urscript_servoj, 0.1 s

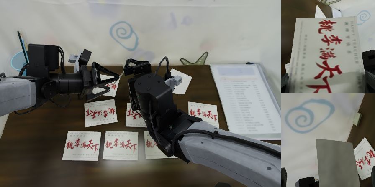R joints 35 81 31 28 20 95, 360 -52 153, 91 21 -35, -33 -13 -93, 98. L joints -9 103 54 2 61 -35, 359 20 123, 18 -92 -35, -13 -38 92, 89. Camera 62 -15 580, 48 -11 -87, -11 -99 6
servoj([0.6021, 1.4103, 0.5456, 0.4818, 0.3486, 1.6559]) # right
rq_move(1) # right
servoj([-0.1635, 1.8004, 0.9339, 0.0342, 1.0694, -0.6071]) # left
rq_move(25) # left

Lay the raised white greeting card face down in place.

servoj([0.6100, 1.4697, 0.5263, 0.5877, 0.3165, 1.7217]) # right
rq_move(0) # right
servoj([-0.1459, 1.6959, 0.8525, 0.1415, 1.1083, -0.8558]) # left
rq_move(32) # left
